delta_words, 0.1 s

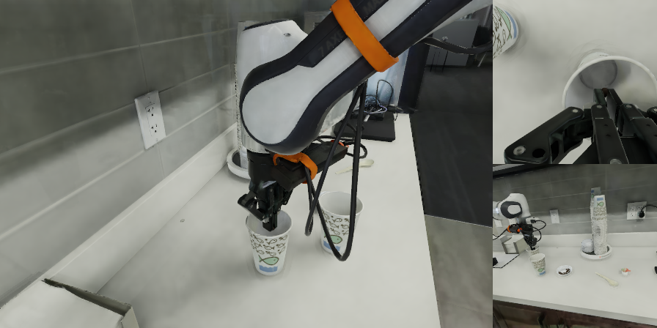R 32 366 442, 3 100 2, -74 3 -67, 6. Camera 475, -2 47 88, 100 4 0

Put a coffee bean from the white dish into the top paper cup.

R left 4 down 10 tipnear 1 ccw 1 tipleft 1 close 6
